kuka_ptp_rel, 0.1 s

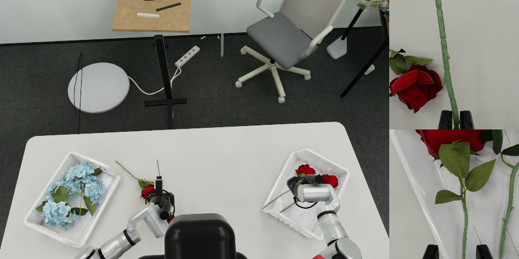R joints -24 -66 19 -72 -70 48 -30, 382 -491 119, 33 -1 -94, -82 -49 -29, 35. L joints -30 33 -42 -112 2 74 31, 367 120 139, 57 -5 -82, -1 -100 6, 6. Camera 44 -10 1417, 46 -2 -89, -4 -100 0

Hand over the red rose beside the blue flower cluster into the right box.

L: PTP_REL {A1 -1.45, A2 0.93, A3 -1.85, A4 -1.20, A5 0.01, A6 0.01, A7 4.97}
L: GRIP(0.0)
